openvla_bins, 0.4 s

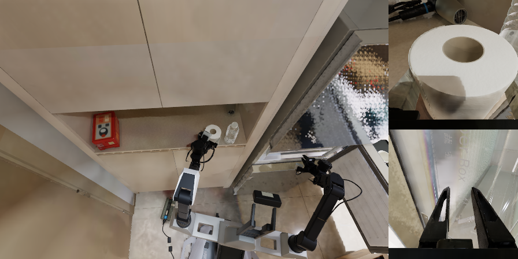R 765 196 1345, -5 -50 86, -3 -86 -50, 26. L 108 27 1118, 53 -65 54, 84 46 -28, 87. Camera 1311, 0 -51 -86

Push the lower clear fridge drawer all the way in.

127 122 132 130 128 127 63 128 130 130 128 128 128 115
